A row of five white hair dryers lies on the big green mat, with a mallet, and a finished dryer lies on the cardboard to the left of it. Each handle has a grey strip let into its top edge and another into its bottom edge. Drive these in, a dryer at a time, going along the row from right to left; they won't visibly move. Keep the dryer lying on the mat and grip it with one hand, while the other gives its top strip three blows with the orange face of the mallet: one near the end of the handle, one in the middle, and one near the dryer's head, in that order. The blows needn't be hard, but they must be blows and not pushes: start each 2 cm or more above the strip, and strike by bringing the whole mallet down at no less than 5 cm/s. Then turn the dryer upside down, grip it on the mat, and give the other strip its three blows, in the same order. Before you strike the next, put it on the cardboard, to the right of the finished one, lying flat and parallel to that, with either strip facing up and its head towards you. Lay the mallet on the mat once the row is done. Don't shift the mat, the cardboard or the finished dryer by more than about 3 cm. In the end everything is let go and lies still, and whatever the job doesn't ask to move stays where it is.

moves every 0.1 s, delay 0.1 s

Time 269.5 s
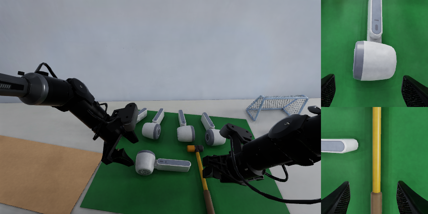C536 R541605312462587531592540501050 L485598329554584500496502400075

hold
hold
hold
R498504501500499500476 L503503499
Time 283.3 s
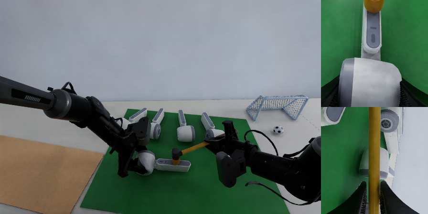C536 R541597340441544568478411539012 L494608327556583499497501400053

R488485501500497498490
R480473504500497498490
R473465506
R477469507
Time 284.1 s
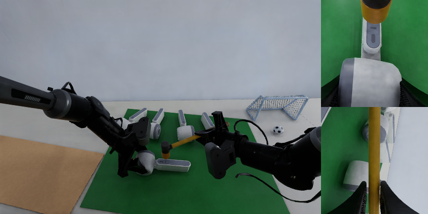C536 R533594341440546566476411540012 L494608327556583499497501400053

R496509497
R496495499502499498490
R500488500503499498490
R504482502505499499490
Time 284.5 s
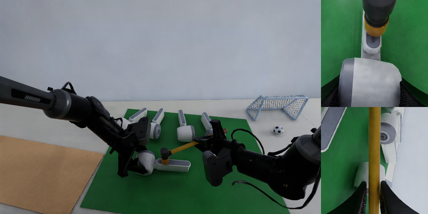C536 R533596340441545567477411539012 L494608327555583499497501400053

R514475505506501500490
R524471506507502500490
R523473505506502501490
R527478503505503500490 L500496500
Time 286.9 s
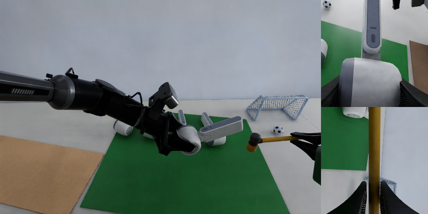C536 R595579329468543584491410542012 L522575323585552499516471406053

R499498500 L502498497438466501500
R499498500 L502499497437466501500
R499498500 L502499497437466501500
L502500496438467502500
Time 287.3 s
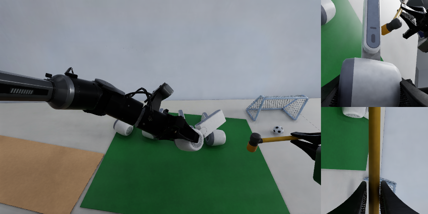C536 R595579329468543585491410542012 L522575325585552497546422457053

L502500496438467502500
L502500497438466502500
L501500497438466502500
L501500498439466502500
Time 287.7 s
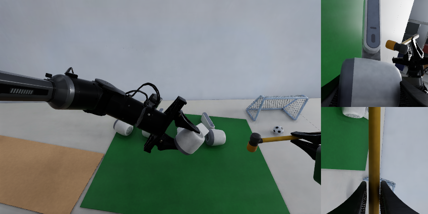C536 R595578329468543585490410542012 L522576325586551495550420535053

L501501498439467502500
L501501498439467502500
L501501499439466503500
L501501499439466503500
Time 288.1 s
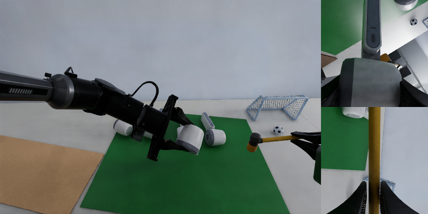C536 R595578329468543585490410542012 L521577324587549494521474594053

L506503501458478499500
L511505504478489496500
L515511509493497490500
L517516513496499486500
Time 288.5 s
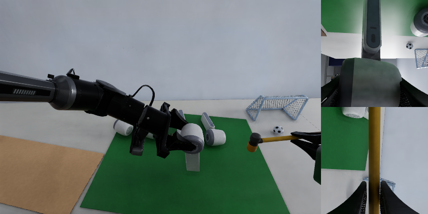C536 R595578329468543585490410542012 L523579324589545495506500600053

L502517512498500489500
L485517511499500493500
R494500505501498500490 L469517507500500502500
R488499509502497499490 L461519503500500509500
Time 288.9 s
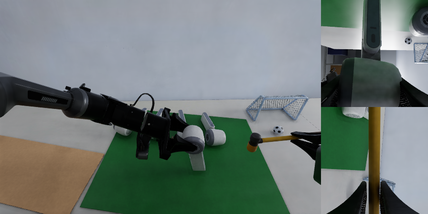C536 R594578330467542584489410541012 L520584328592538495506500600053

R490499508502497499490 L471515498499501509500
R484499514502496499490 L472517497499501513500
R476501518501495500490 L471521499499500516500
R472502521501494500490 L470523500499499518500
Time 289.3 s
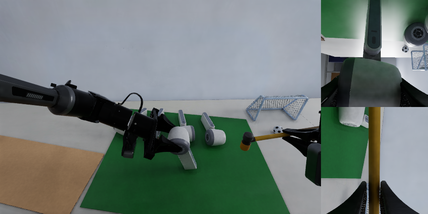C536 R587577333461541583486409538012 L513586328588547493508500600053

R471505520500494500490 L471526501500498518500
R469507520500494500490 L472529502500498519506
R467508520499494500490 L472531502499498519500
R479507514499497500490 L479526500498499515500
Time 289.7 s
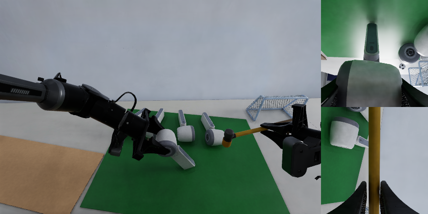C536 R575579339453540579482409536012 L504590330579561496506499600051

R479508512499497500490 L481528497498500515500
R474510512499496500490 L481530497499500516506
R466511513498494500490 L479534498499500518500
R476509510499496500490 L484529497499500514500
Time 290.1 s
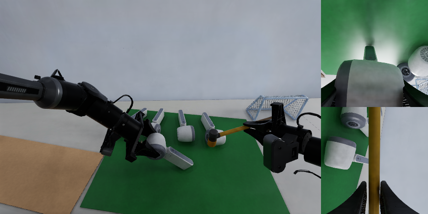C536 R564581342447541575480409536012 L498595330570571497505500600051

R480509508498497500490 L486529497499500513500
R482510506498498499490 L488529497499500511500
R481510506498498499490 L488530498499500511500
R483509505498498499490 L489530497498500510500
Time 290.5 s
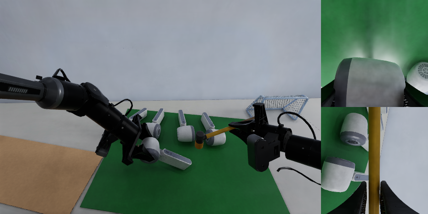C536 R556583343443542571479409536012 L495599330563577497505499600051

R487508505 L490528496498500509500
R492507505499500500490 L492525495498500508500
R494507505499500500490 L494523495498500507500
R495506504 L494523495498500506500
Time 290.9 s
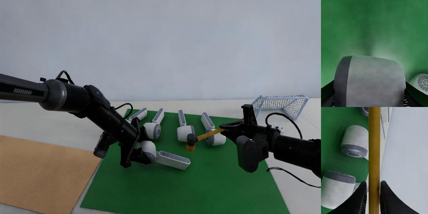C536 R551585343441543569478410537012 L493602330559581497505499600051

R495505504499500499490 L494523495498500506500
R494505504499499499490 L494523495498500505500
R494506504 L494523495498500505500
R497506504 L495521495498501505500
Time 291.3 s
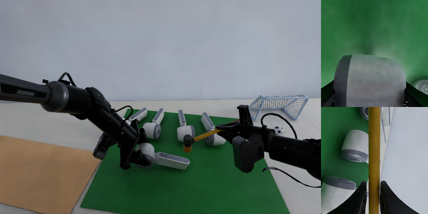C536 R548586343440543568477410537012 L492605330557582497505500600051

R500505504 L496518495498501504500
R502504504 L497516494498501504500
R503504504 L497515495498501503500
R503503503 L497515495498501503500
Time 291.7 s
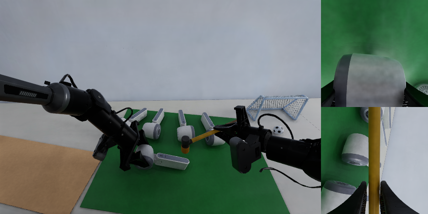C536 R548586343440543567477410537012 L492606330556582497505500600051

R502503502 L497515494498501503500
R501501502 L498512495499501503500
L499507496
L500503497
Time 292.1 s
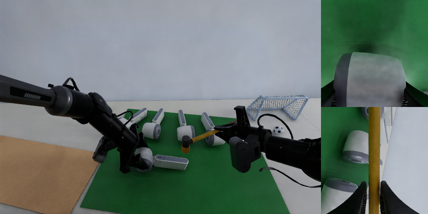C536 R548587344441544568476410538012 L491609330554584498504500600051

L500501496
L500501497
L500500497
L500500497
L500500497
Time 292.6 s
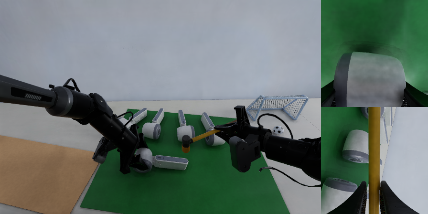C536 R548587344441544568476410538012 L491610330554584497504500600051

hold
hold
hold
hold
hold
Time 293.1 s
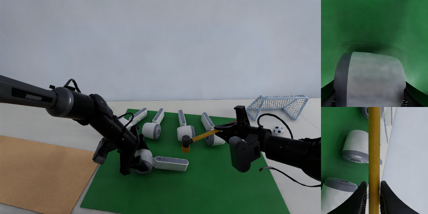C536 R548587344441544568476410538012 L491610329554584496505502600051

L500499502
L500498503
L501498503
L501498503
R498501498 L500502503
R495501496 L501506503
R496516493 L500505503
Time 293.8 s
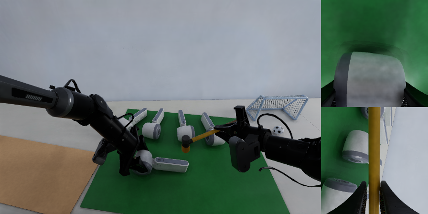C536 R547587344441544568477410538012 L491610329553584496506501600051

R497531490 L500504502
R499541487 L501503502
R499531489 L500503502
R499510494 L500503502
